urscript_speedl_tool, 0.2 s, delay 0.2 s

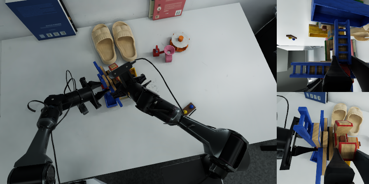R -61 708 264, -39 72 57, 83 1 56, 31. L -142 775 256, 71 50 49, -54 -6 84, 31. Camera 930, 0 96 29, 100 0 0

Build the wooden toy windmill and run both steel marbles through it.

speedl(in_tool([0.003, -0.003, -0.003, 0.01, 0.00, 0.00]), a=5) # right
rq_move(133) # right
speedl(in_tool([0.000, 0.000, 0.000, 0.00, 0.00, 0.00]), a=5) # left
rq_move(212) # left
